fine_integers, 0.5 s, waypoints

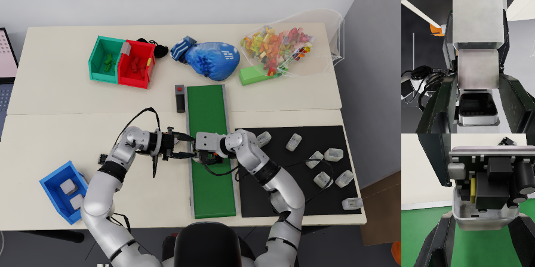R 337 16 122, 6 67 -74, 100 -3 6, 46. L 333 38 181, -1 -92 -40, 100 -4 7, 37. Camera 30 8 1008, 39 1 -92, 0 -100 -1
33659,1604,12248,-18116,-18060,-7643,4624,33264,3827,18088,15574,14344,-9477,3664

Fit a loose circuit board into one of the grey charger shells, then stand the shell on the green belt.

33649,1596,12234,-18134,-18040,-7639,3122,33443,3855,15759,15475,14515,-9483,2234
